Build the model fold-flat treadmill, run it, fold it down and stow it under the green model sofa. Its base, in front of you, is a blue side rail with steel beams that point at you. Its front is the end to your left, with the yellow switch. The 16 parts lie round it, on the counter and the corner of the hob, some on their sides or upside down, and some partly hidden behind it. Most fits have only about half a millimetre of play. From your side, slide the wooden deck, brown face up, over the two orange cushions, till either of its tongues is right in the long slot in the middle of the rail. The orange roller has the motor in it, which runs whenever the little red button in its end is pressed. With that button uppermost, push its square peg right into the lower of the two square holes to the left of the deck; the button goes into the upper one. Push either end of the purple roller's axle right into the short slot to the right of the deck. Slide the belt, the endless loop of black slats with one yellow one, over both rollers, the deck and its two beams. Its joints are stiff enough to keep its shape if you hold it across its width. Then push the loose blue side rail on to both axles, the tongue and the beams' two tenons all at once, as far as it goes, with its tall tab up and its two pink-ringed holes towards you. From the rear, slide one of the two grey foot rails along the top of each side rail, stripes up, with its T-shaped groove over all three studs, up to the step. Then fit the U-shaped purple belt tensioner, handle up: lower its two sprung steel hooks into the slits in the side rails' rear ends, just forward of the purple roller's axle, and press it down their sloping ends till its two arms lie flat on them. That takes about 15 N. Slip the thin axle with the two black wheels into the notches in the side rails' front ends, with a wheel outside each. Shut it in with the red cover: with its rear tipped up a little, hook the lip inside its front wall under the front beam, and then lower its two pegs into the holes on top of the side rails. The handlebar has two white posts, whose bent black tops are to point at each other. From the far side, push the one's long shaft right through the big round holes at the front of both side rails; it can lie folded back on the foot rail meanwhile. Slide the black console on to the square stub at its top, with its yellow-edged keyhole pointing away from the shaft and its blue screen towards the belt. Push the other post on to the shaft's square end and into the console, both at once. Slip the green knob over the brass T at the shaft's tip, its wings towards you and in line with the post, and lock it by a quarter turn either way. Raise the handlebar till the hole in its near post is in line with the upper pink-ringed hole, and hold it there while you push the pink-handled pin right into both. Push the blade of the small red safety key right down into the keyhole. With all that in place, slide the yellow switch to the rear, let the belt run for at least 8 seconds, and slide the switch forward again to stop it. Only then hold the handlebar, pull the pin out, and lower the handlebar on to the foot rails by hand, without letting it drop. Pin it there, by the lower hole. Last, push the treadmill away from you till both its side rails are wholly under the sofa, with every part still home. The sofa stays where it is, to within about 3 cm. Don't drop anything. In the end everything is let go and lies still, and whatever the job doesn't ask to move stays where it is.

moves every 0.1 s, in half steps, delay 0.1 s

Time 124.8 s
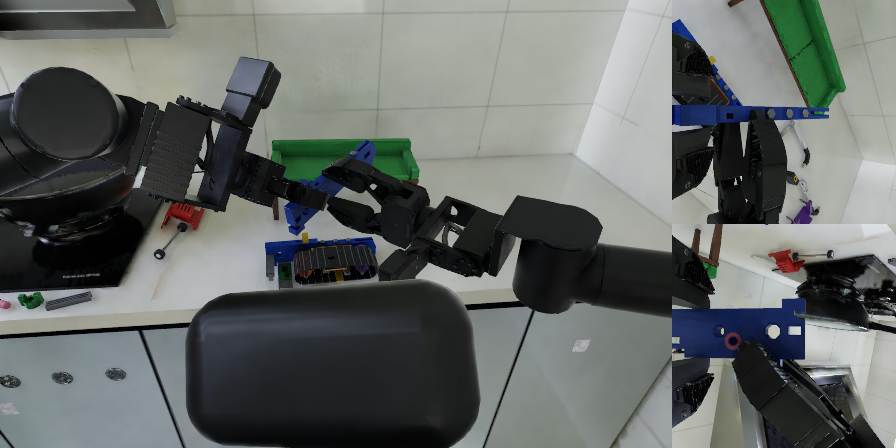C533 R496581403418498558492401486044e622575320 L491581393545558567582502443029e393551309

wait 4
L500500500500500500470
L500500500500500500470
L500500500500500500479
L500500500500500500485
